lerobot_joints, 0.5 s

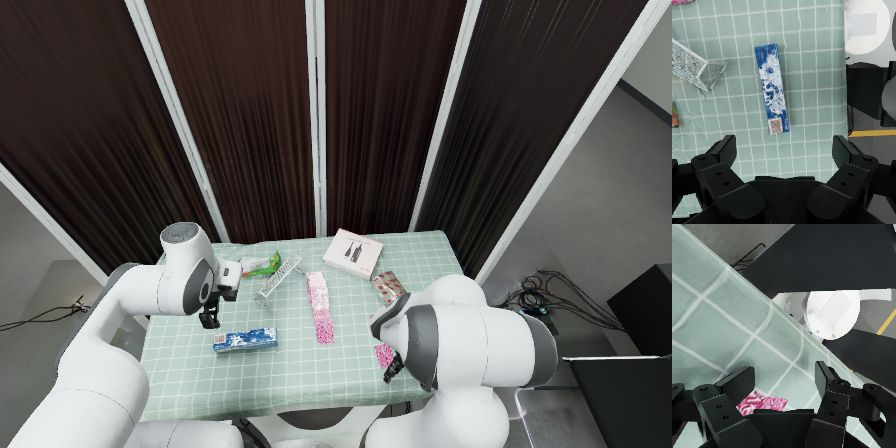R joints -7 3 2 -167 28 150 57, 249 -250 17, -26 27 -93, -66 65 37, 56. L joints -1 -41 0 -154 1 113 45, 325 250 302, 0 1 -100, -100 1 0, 85. Camera -88 -53 1136, 65 -1 -76, 0 -100 1
{"right_j1.pos": -7.2, "right_j2.pos": 3.4, "right_j3.pos": 1.7, "right_j4.pos": -167.0, "right_j5.pos": 28.5, "right_j6.pos": 150.3, "right_j7.pos": 57.2, "right_grip.pos": 66, "left_j1.pos": -0.6, "left_j2.pos": -41.5, "left_j3.pos": -0.1, "left_j4.pos": -154.4, "left_j5.pos": 0.6, "left_j6.pos": 112.7, "left_j7.pos": 44.6, "left_grip.pos": 100}

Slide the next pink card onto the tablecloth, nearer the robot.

{"right_j1.pos": -12.3, "right_j2.pos": 7.6, "right_j3.pos": -4.6, "right_j4.pos": -160.7, "right_j5.pos": 19.2, "right_j6.pos": 146.1, "right_j7.pos": 53.9, "right_grip.pos": 66, "left_j1.pos": -0.6, "left_j2.pos": -41.5, "left_j3.pos": -0.1, "left_j4.pos": -154.4, "left_j5.pos": 0.6, "left_j6.pos": 112.7, "left_j7.pos": 44.6, "left_grip.pos": 100}
